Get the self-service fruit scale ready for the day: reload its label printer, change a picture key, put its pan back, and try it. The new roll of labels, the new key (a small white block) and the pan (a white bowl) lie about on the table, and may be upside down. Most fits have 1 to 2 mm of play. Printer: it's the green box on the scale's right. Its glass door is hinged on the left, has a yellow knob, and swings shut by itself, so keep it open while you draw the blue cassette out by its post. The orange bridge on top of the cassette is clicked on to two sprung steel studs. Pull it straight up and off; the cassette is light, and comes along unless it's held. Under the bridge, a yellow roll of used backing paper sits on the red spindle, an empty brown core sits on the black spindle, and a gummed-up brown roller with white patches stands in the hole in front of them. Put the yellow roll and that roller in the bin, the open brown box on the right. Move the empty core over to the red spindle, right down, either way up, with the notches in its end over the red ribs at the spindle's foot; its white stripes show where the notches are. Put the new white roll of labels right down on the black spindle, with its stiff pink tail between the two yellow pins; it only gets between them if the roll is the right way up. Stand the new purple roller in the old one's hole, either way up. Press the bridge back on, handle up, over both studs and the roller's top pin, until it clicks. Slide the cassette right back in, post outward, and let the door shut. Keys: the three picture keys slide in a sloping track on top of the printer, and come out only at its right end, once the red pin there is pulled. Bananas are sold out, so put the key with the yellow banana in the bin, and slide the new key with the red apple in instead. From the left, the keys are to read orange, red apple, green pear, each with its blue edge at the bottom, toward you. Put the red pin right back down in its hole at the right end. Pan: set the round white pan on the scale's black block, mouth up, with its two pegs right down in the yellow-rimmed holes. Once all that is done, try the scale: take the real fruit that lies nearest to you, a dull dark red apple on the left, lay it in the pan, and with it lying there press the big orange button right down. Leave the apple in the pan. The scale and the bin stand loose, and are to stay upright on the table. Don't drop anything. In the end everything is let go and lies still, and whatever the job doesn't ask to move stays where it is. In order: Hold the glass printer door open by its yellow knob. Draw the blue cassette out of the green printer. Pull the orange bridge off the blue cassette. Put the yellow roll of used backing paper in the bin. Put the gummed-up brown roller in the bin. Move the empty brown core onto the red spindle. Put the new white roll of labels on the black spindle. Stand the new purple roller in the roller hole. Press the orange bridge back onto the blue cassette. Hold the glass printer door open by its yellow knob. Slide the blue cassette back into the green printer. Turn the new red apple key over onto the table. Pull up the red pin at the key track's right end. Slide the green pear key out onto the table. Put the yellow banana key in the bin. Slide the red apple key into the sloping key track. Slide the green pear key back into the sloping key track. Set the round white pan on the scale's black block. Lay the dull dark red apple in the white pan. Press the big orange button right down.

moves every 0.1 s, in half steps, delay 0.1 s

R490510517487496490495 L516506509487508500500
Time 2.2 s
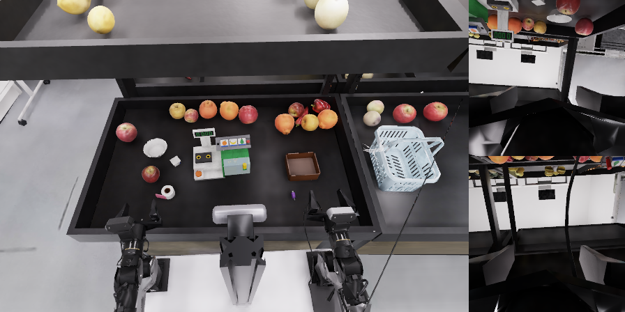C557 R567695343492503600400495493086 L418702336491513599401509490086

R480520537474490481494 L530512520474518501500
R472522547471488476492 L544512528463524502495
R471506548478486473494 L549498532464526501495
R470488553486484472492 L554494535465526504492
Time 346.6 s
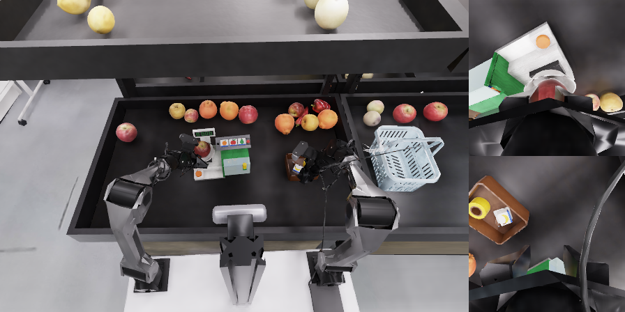C557 R558721374473594519441499420043 L453737398516582555407494535019

L496530479516494492482
L497530480514496491487
L496542479513494490500
L497548478512492487500
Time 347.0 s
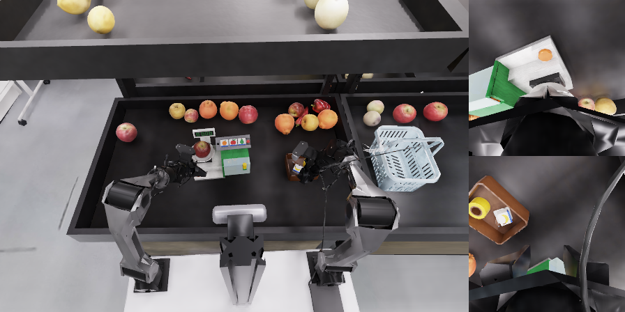C557 R558721374473594519441499420043 L452742392517578560405497530000

L497550478511494488500
L497548480509496492500
L500540487508498493500
L502532501507500498500
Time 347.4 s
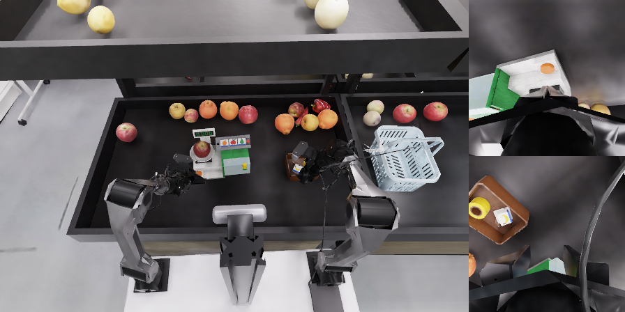C557 R558721374473594519441499420043 L451747389518575563403501526000

L504530511506502499500
L506528515
L507524518
L507520520506504499500
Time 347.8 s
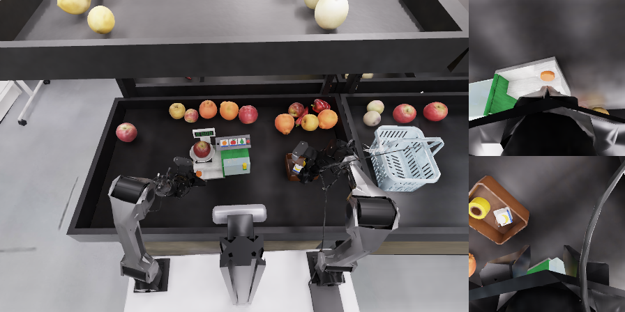C557 R558721374473594519441499420043 L451751389518575564403502526000

L507518520506504499500
L507518520506502499500
L505514516506502499500
L503510512506502499500
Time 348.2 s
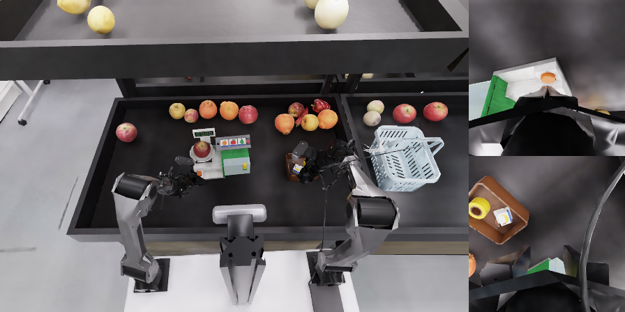C557 R558721374473594519441499420043 L452753391518575563403502526000

L503508510507504500500
L503506510507502500500
L503506510506502499500
L501506508
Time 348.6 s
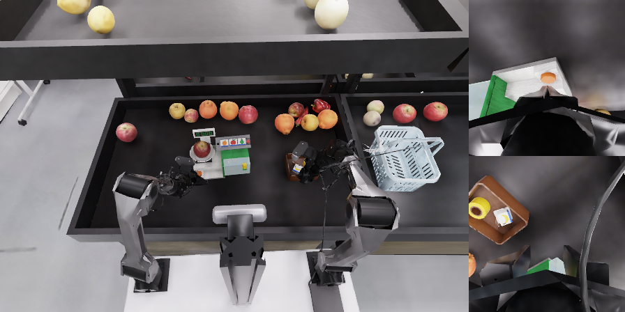C557 R558721374473594519441499420043 L452753391518575564403502526000

L502504507
L501502506
hold
hold
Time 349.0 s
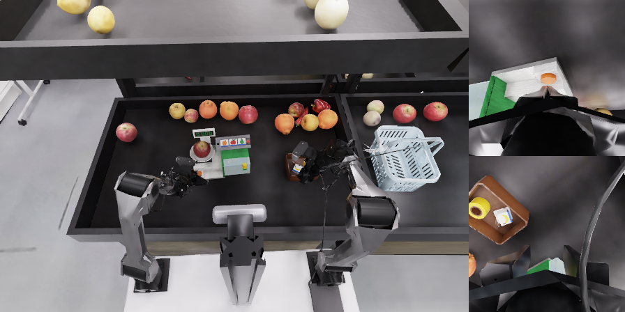C557 R558721374473594519441499420043 L452754392519573565404502526000

hold
hold
L503508512
L508518523
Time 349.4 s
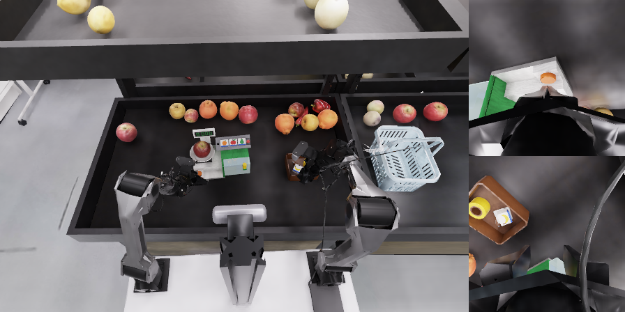C557 R558721374473594519441499420043 L452754393519573565404502527000

L508526526
L506528522
L505518514
L502514507
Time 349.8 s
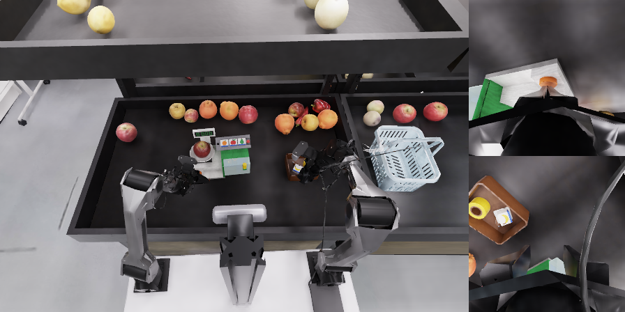C557 R558721374473594519441499420043 L453759396519574565404502527000

L500512503
L502514501
L500520497
L498522496
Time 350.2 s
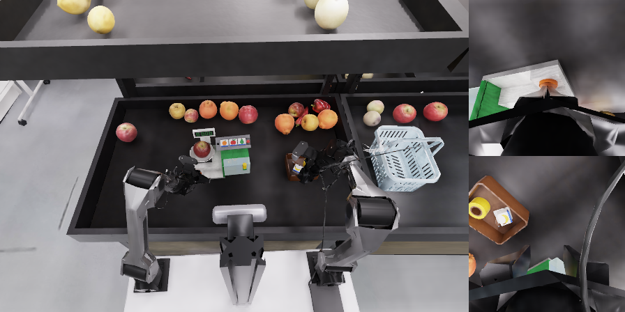C557 R558721374473594519441499420043 L454760397520572566404502527000

L499524494
L499524492
L497524488495500504500
L496524485492500504500
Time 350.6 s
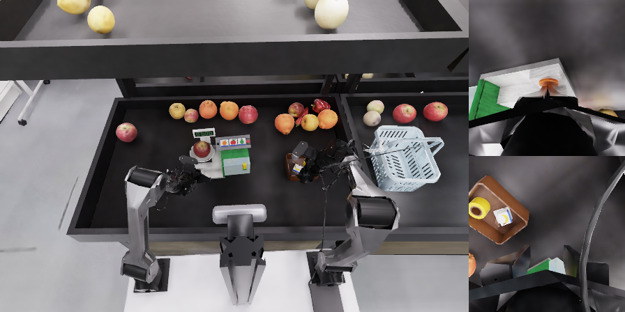C557 R558721374473594519441499420043 L454760399520570568404502527000

L495524484492500504500
L496524482490500503500
L496524482490500503500
L496524482490500503500
L496524482490500503500
L496524482490500503500
L494498481490500503500
L494474481490500503500
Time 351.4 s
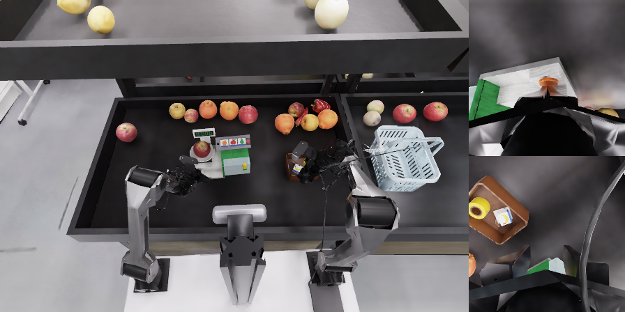C557 R558721374473594519441499420043 L454760399520570569404501527000

L488454456490500503500
L480442433493500502500
L478436429497500500514
L478438433500500500508
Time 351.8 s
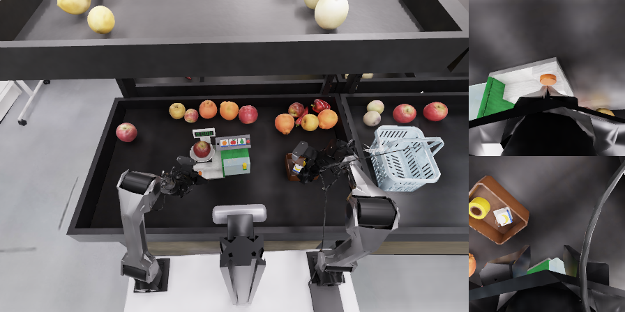C557 R558721374473594519441499420043 L452753391519573565404501527004

L479450444500500500512
L482460451500500500508
L482464451498500499513
L480462447497500500509
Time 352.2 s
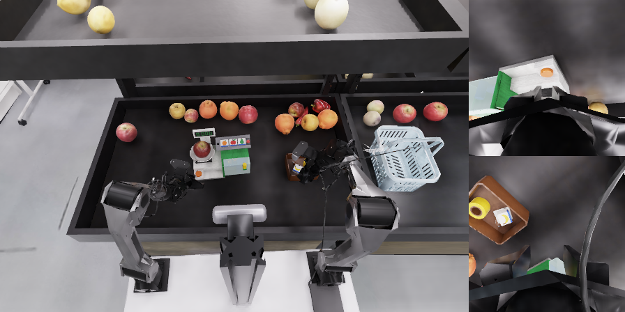C557 R558721374473594519441499420043 L449745383519573566404501527021

L480466450497500500515
L482470451497500500512
L478464443497500500510
L473456430497500500505
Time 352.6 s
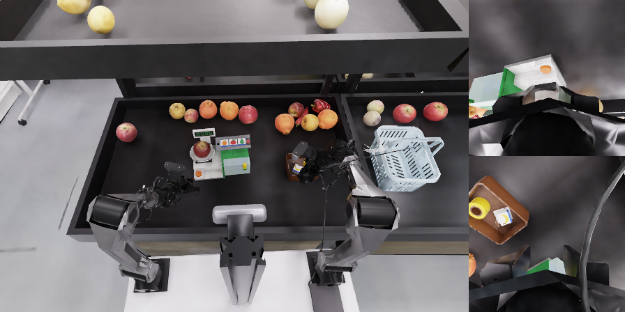C557 R558721374473594519441499420043 L446739376520572566404501527036

L478472446
L488494469
L495508486
L496510492
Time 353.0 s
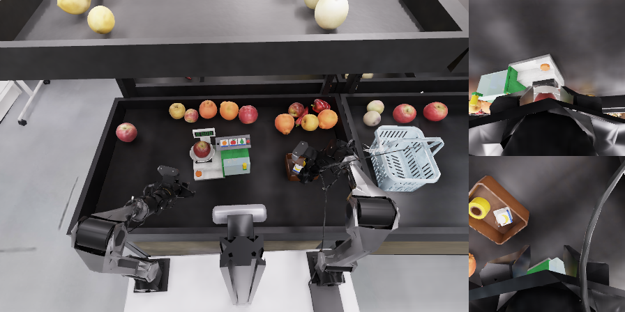C557 R558721374473594519441499420043 L444733370520572567404501527039

L496510492
L496510492
L498508493
L498506496
L500504497
